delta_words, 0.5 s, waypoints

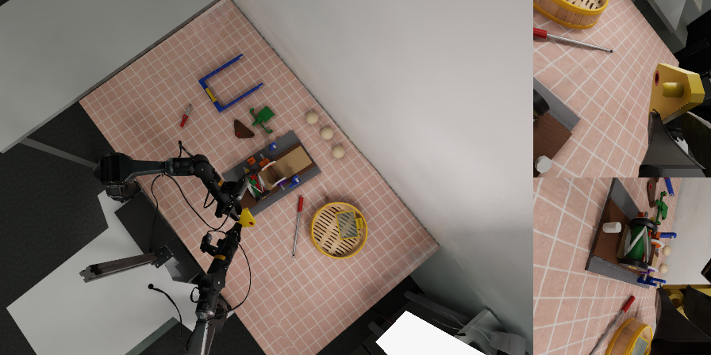R -102 1211 -1, 31 58 76, 28 -82 51, 20. L -96 1177 43, 48 57 -66, -31 -60 -74, 23. Camera 1400, 0 99 14, 100 0 0

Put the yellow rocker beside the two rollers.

R right 1 up 1 cw 1 close 20 L right 12 down 4 near 6 ccw 1 tipright 2 open 1
